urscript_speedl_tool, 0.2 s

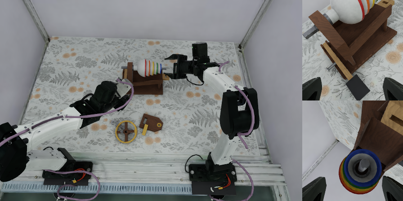R 96 784 628, -73 52 43, -1 63 -78, 61. L -96 788 493, 38 54 75, 76 28 -58, 67. Camera 956, 3 87 49, 100 -3 0

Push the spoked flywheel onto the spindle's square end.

speedl(in_tool([0.001, -0.003, -0.013, 0.00, 0.00, 0.00]), a=5) # right
rq_move(84) # right
speedl(in_tool([-0.231, 0.062, -0.100, -0.73, -0.27, 0.78]), a=5) # left
rq_move(104) # left
